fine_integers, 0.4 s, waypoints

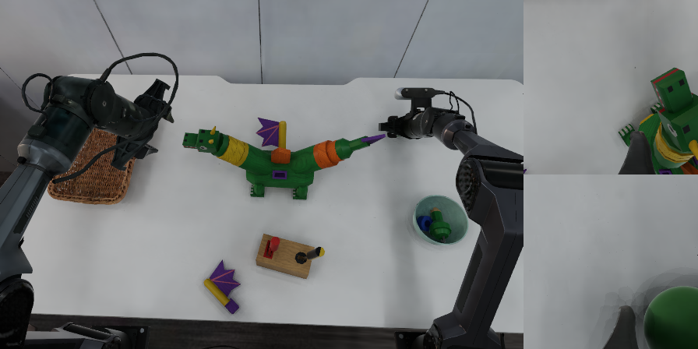R 544 -356 30, 51 0 -86, 0 -100 0, 63. L 368 213 283, 36 -13 -92, 79 -48 38, 56. Camera -3 -1 855, 44 3 -90, 1 -100 -3
54357,-35565,3015,30291,-17,8275,6284,36842,21312,28304,24458,14010,3677,5632

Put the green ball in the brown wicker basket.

54554,-35407,2322,30336,-52,8222,6320,36833,21294,28306,24456,14010,3671,5674
